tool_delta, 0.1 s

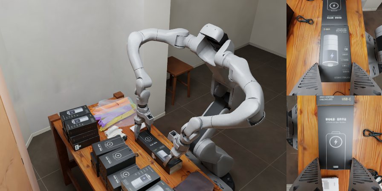R -4 1298 1434, 0 100 0, -80 0 -60, 99. L 173 1291 1194, -20 94 28, 80 0 60, 102. Base. Head 0 49. Camera 1353, 0 56 83, 100 0 0

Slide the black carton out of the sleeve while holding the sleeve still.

R495501499500500500495 L500500500500500500498 B500500500 E500500
